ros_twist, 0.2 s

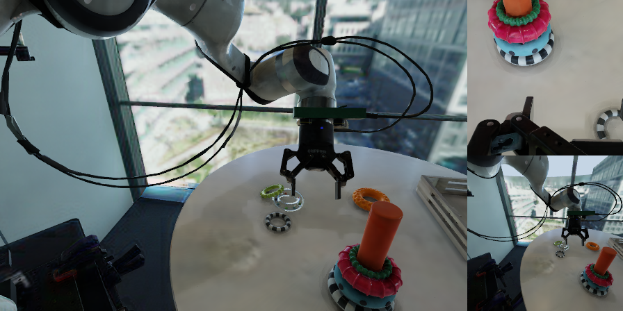R 612 -192 95, -49 -46 -74, -67 74 -2, 88. Camera 204 -434 436, 54 70 -47, 79 -62 -1

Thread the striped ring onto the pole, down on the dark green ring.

twist: {linear: {x: 0.005, y: 0.117, z: -0.034}, angular: {x: 0.01, y: 0.01, z: -0.01}}
gripper: {position: 0.087}
